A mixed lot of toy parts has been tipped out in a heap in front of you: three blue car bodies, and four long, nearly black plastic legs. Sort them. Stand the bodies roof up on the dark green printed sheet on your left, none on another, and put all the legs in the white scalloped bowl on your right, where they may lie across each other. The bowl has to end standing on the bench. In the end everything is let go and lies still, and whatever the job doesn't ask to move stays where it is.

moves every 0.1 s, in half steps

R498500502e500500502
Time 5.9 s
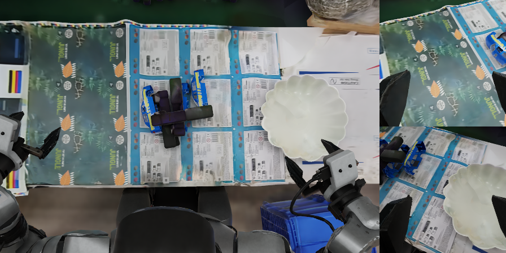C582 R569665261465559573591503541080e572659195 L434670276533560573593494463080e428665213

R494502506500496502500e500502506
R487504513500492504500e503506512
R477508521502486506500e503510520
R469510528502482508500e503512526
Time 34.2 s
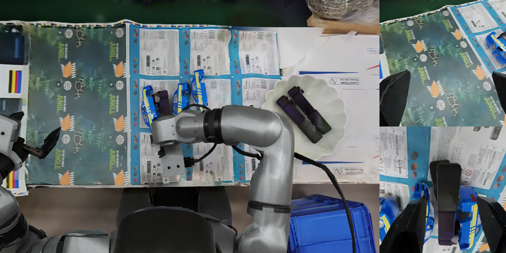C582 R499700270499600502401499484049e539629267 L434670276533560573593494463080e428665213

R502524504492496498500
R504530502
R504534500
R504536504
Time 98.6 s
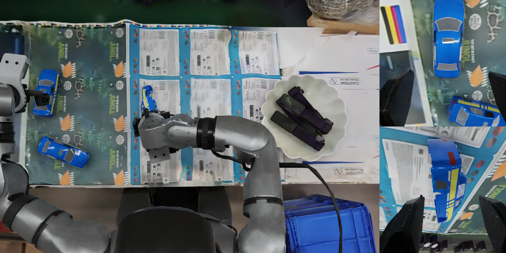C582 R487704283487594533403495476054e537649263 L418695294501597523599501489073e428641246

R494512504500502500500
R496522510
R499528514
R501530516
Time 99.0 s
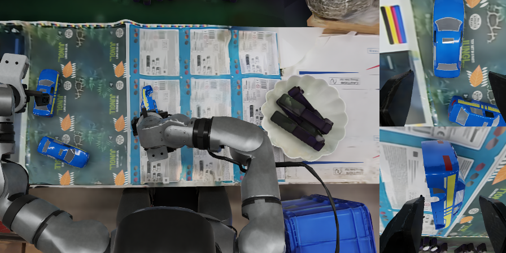C582 R486707284487594533403495477054e536650263 L418695294501597523599501489073e428641246

R501530514
R501528514
R501524512
R502518510
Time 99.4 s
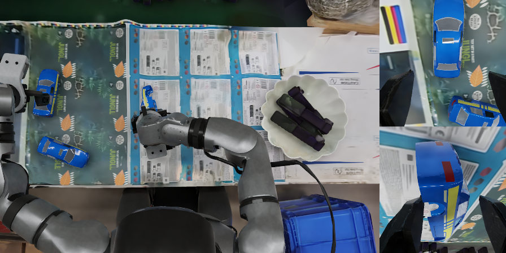C582 R485712285487594533403495477054e534651262 L418695294501597523599501489073e428641246

R504514508
R502512506
R502510504500500500460
R502506502500500500460
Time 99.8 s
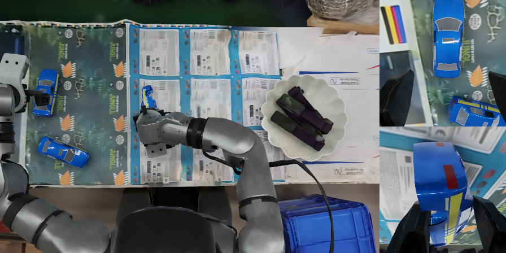C582 R485714286487594533403495477037e533652262 L418695294501597523599501489073e428641246

R504502502500500498460
R504502502500500498466
R504502502500500498466
R504502502500500498466
R504472502
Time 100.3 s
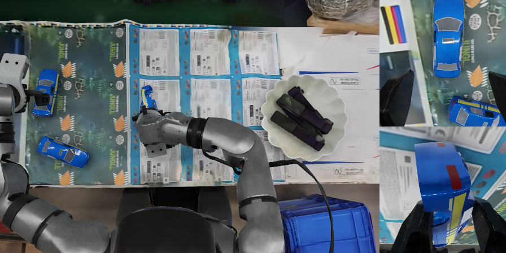C582 R485713287488594533403495477035e533651262 L418695294501597523599501489073e428641246

R504442502
R496448498
R488470493496500506490
R492490494
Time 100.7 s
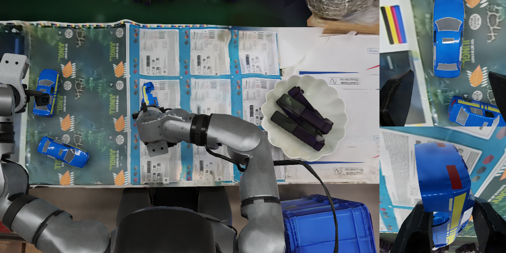C582 R486707287489594533403496477035e534649263 L418695294501597523599501489073e428641246

R494492498
R496494500
R496494500
R496496500
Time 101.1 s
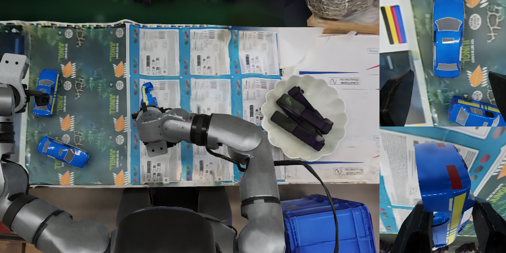C582 R486707287488594533403495477035e535649263 L418695294501597523599501489073e428641246

R496496500
hold
hold
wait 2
R498500504502502504490e504502500
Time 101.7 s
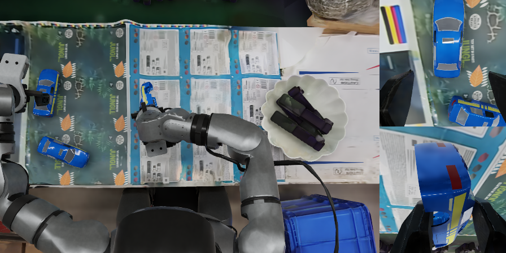C582 R485706287487594532403495477035e535649263 L418695294501597523599501489073e428641246

R493498514507506518490e518508497
R489492531514512537490e536516494
R486478547523518553490e553522487
R483456555533518566490e561526483
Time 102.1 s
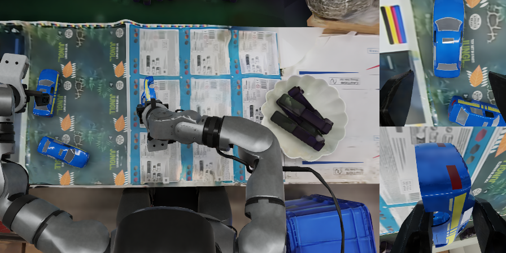C582 R485705292470586541405474485035e542651262 L418695294501597523599501489073e428641246

R485432557542516572490e565526477
R495412554548512572490e565522473
R500400542547508566490e557516471
R503406530543506554490e545512476
